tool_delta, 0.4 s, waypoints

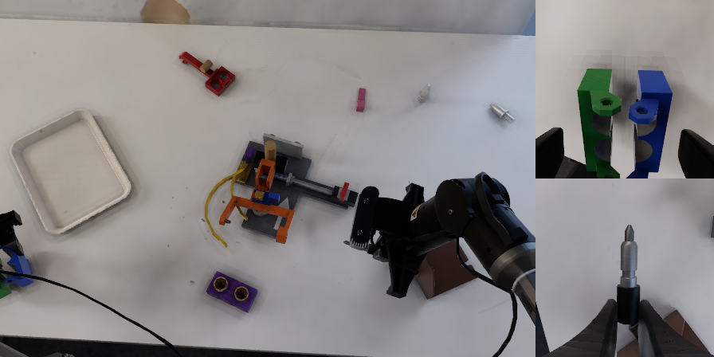R 163 722 220, -25 97 5, 28 2 96, 14. L -481 799 230, 9 98 -15, 87 0 49, 79. Camera 873, -2 90 43, 100 2 0

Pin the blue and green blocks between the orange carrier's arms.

R500500500500500500486 L503500543500501498500
